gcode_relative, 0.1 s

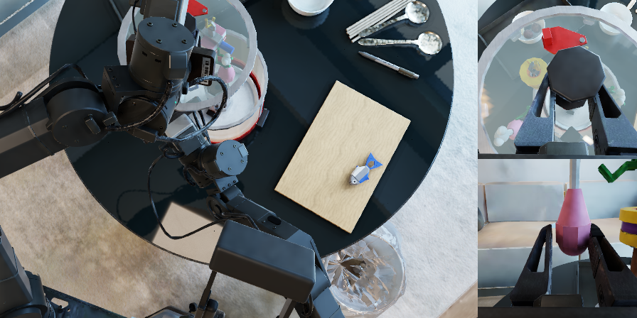R 412 246 270, 53 78 35, 83 -56 0, 28. L 472 186 381, 80 13 -58, 15 -99 -2, 26. Camera 239 19 960, 15 6 -99, 34 -94 0

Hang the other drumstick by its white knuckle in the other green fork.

T1 G91 G1 X0.0 Y0.0 Z0.0 A0.0 B0.0 C0.0 S2.1
T2 G91 G1 X0.0 Y0.0 Z0.0 A0.0 B0.0 C0.0 S0.0
